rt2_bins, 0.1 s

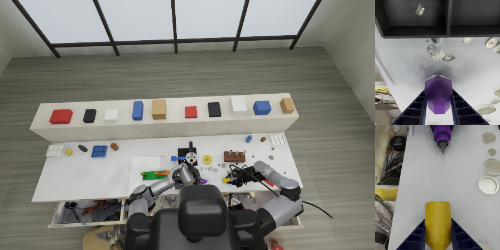R 289 -265 33, -3 70 -72, 100 4 0, 31. L 293 -83 17, 1 -34 -94, 100 3 0, 31. Camera 31 19 1317, 49 -2 -87, -5 -100 0

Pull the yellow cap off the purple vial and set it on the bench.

0 128 127 126 128 128 128 255 128 128 128 128 128 128 255
